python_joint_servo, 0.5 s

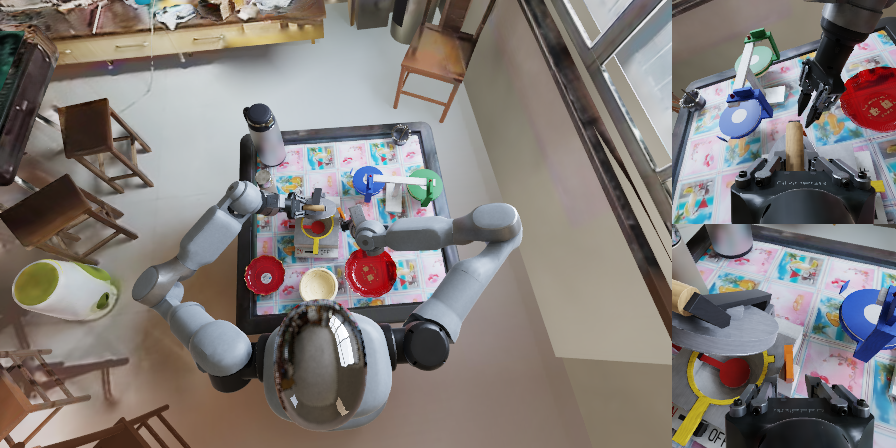R joints -152 -48 85 119 122 -5 49, 475 -97 167, 54 18 -82, 30 -95 0, 32. L joints 17 -41 22 -104 -13 28 61, 480 21 276, 17 -67 -73, -95 10 -31, 22. Camera 19 -27 1361, 34 -2 -94, -8 -100 0
right.servo_j([-2.657, -0.838, 1.479, 2.073, 2.122, -0.083, 0.858])
right.gripper.move(0.032)
left.servo_j([0.292, -0.715, 0.382, -1.813, -0.230, 0.495, 1.072])
left.gripper.move(0.022)

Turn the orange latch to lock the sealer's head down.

right.servo_j([-2.637, -0.851, 1.457, 2.072, 2.132, -0.070, 0.849])
right.gripper.move(0.033)
left.servo_j([0.453, -0.704, 0.461, -1.784, -0.274, 0.501, 1.076])
left.gripper.move(0.000)
